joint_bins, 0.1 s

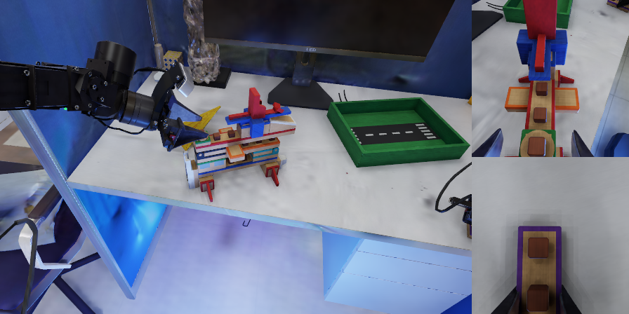R joints -43 94 42 -7 -7 -11, 283 -520 15, 44 -24 -87, -47 -88 0, 31. L joints -13 101 71 -16 46 40, 397 71 167, 25 -84 -48, -96 -29 1, 53. Camera -57 8 536, 71 -2 -71, 0 -100 3

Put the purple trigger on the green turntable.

128 128 127 128 129 128 0 128 128 128 128 128 128 156
